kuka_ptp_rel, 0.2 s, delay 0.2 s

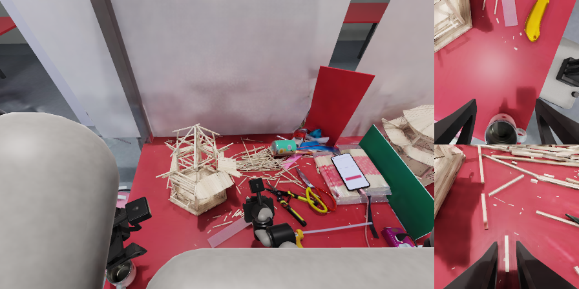R joints 32 5 -14 -104 -13 20 -3, 464 -61 12, 78 19 -60, 24 -97 0, 18. L joints -28 107 -76 -134 21 1 -16, 253 245 200, 22 -45 -86, -91 -42 -1, 57. Torso joints 701. Base. Camera 63 62 720, 70 0 -72, 0 -100 0

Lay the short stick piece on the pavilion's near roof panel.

R: PTP_REL {A1 0.17, A2 0.21, A3 -0.18, A4 -0.58, A5 0.13, A6 0.25, A7 -0.21}
R: GRIP(0.0)
L: GRIP(57.7)
